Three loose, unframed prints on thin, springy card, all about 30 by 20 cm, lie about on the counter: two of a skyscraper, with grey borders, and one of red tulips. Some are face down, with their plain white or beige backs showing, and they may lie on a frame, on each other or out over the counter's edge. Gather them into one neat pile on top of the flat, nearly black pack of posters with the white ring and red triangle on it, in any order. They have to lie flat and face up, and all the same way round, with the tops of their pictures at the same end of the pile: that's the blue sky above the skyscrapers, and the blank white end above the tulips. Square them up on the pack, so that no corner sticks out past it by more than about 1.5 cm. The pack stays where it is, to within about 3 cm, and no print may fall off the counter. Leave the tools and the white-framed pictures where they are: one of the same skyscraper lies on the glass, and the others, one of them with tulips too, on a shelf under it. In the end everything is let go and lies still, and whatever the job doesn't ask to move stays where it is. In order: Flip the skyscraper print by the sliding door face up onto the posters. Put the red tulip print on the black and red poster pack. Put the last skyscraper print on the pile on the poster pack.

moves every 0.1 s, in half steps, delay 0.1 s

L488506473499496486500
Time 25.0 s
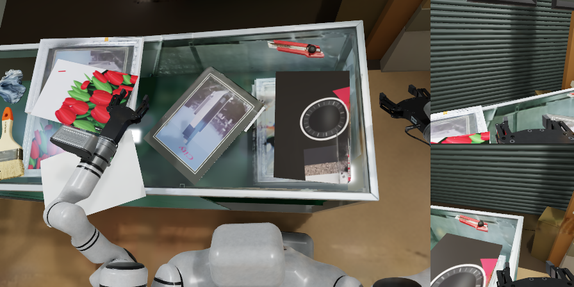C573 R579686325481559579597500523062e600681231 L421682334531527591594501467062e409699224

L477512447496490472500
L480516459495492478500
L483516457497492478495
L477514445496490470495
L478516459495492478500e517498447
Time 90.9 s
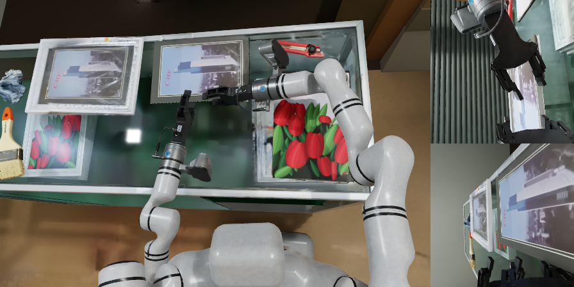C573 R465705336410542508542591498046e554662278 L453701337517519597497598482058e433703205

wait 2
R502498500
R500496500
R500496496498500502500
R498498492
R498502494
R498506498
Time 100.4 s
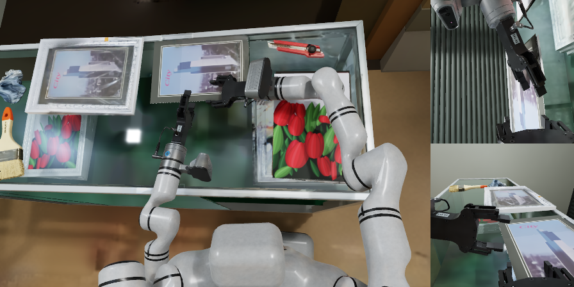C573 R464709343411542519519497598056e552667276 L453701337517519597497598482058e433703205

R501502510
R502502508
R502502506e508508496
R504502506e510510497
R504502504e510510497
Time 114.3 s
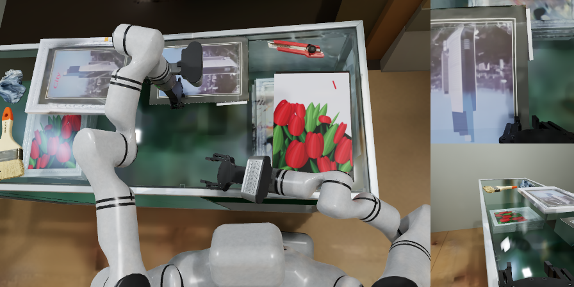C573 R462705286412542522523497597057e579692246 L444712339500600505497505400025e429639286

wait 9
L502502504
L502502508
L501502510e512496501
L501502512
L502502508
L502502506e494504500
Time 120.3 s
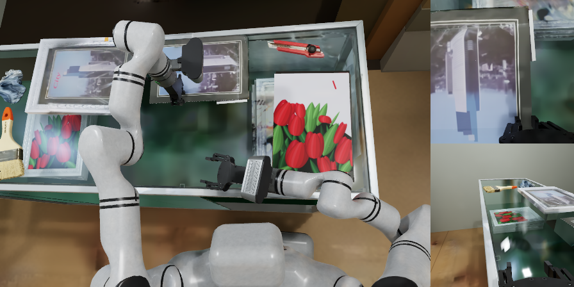C573 R462705286412542522523497597057e579692246 L444711341500600506497506400023e433637286

Le488504499
Le488506499
Le490506499
Le490506499
Le490506499
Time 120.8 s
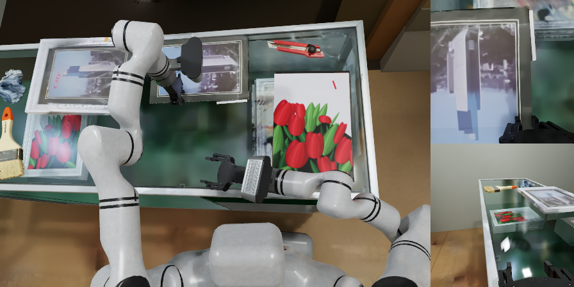C573 R462705286412542522523497597057e579692246 L444711341500600506497506400023e433637286

Le490506499
L500502496e480512499
L500502492e470516498
L498504492e472516498
L498506496e478514499
L498506502
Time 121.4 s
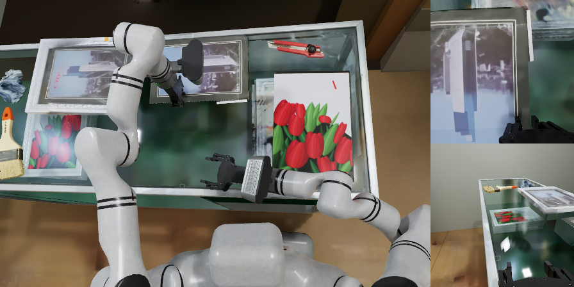C573 R462705286412542522523497597057e579692246 L444711340500600506497506400023e430638286

L498502504
Le494502500
hold
hold
hold
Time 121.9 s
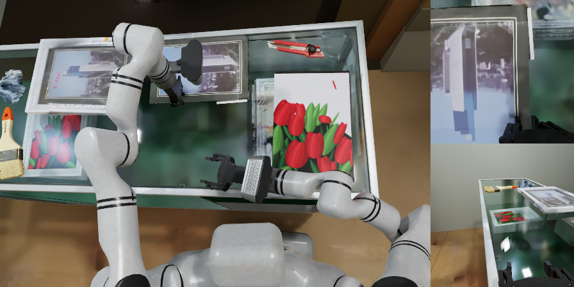C573 R462705286412542522523497597057e579692246 L444712340500600506497506400023e430638286

L502500502
L502500504
L502500504
Le494504500
Le492504500
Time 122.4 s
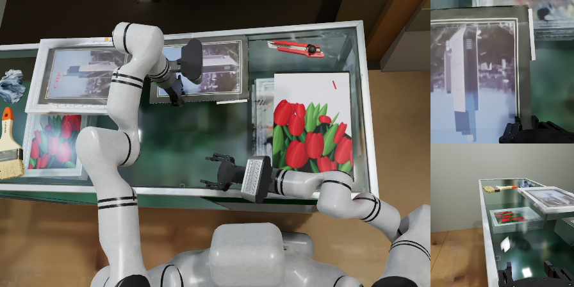C573 R462705286412542522523497597057e579692246 L444712341500600506497506400023e431638286

Le490506499
Le490506499
Le492504500
L500500502e494504500
hold
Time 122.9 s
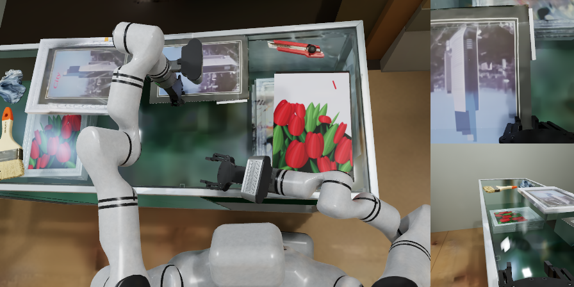C573 R462705286412542522523497597057e579692246 L444712341500600506497506400023e432638286

Le492504500
Le490506499
Le490506499
L502500502e494504500
L502500504e496502500
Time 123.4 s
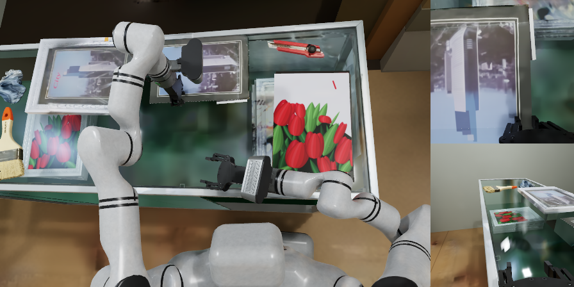C573 R462705286412542522523497597057e579692246 L444712341500600506497506400024e432638286

Le494504500
Le490506499
Le488506499
Le488506499
L500500500e480510499
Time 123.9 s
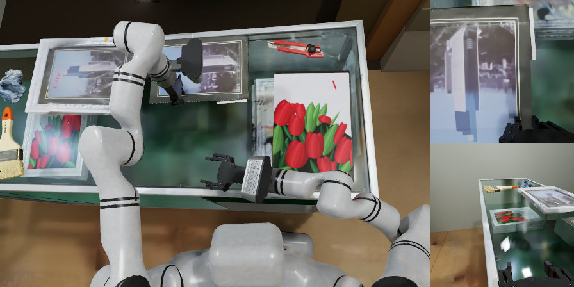C573 R462705286412542522523497597057e579692246 L444712341500600505497505400024e433637286

L500500498e474512498
Le478510499
Le484508499
Le486506499
Le486506499
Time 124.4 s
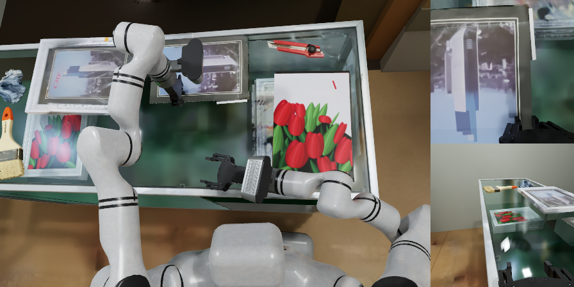C573 R462705286412542522523497597057e579692246 L444712341500600506497506400024e432638286

Le486506499
L500500498e486506499
L500500496e484508499
Le486506499
hold
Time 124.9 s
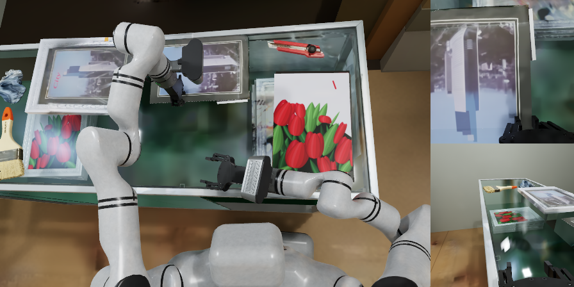C573 R462705286412542522523497597057e579692246 L445712341500600506497506400024e431638286

hold
hold
hold
L498500502
L498500506
L502500506
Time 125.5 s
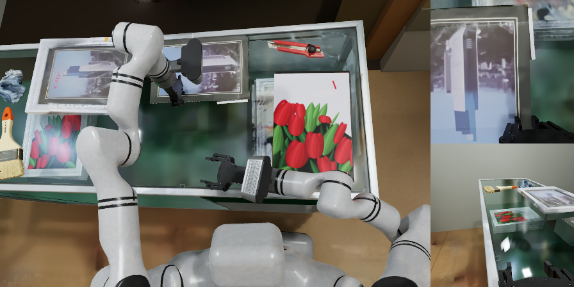C573 R462705286412542522523497597057e579692246 L444712341501600506497506400024e432638286

L504500504
L504500504
L504500504
L504500504
L504500504
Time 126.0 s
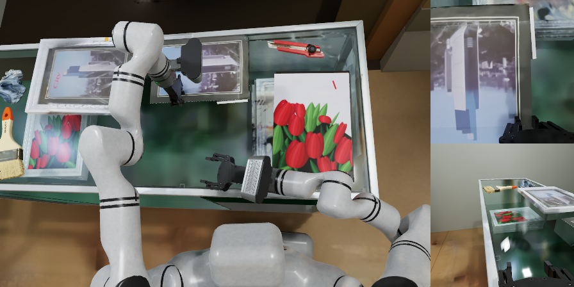C573 R462705286412542522523497597057e579692246 L444712341500600505498505400024e433637286

L502500504
L502500504
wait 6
L502498502
hold
hold
hold
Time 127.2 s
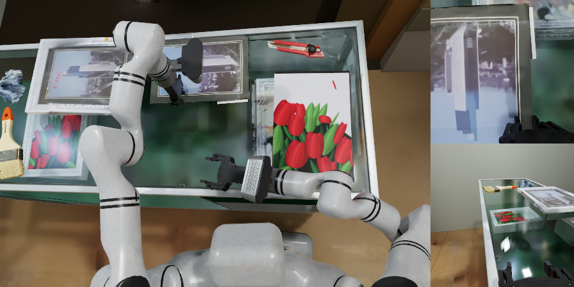C573 R462705286412542522523497597057e579692246 L444712341500600506497506400025e434637286

hold
L500498502
L500496502
hold
hold
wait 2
